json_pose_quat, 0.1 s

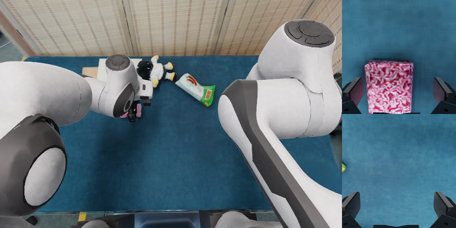R 328 -243 306, -2 0 -100, -100 -3 2, 85. L 485 105 45, -1 1 -100, -100 4 2, 78. Camera 114 -30 875, 38 -2 -92, -6 -100 0
{"right": {"position": [0.328, -0.243, 0.306], "rotation": [0.005, 0.716, -0.698, -0.005], "gripper": 0.085}, "left": {"position": [0.485, 0.105, 0.045], "rotation": [0.002, 0.693, -0.721, -0.009], "gripper": 0.078}}

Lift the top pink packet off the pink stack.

{"left": {"position": [0.495, 0.101, 0.029], "rotation": [-0.001, 0.694, -0.720, -0.004]}}
